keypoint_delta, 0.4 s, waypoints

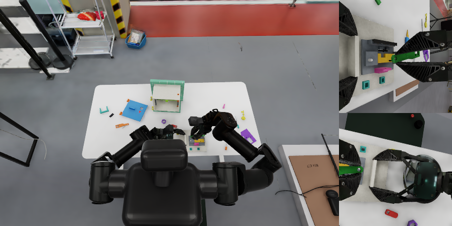R 138 1161 479, -41 91 -7, -17 0 99, 14. L 102 1243 482, 87 50 1, 1 0 -100, 70. Camera 1256, -1 87 49, 100 1 0

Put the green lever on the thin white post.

R500523498497501513502501486 L500500500499500542500500459
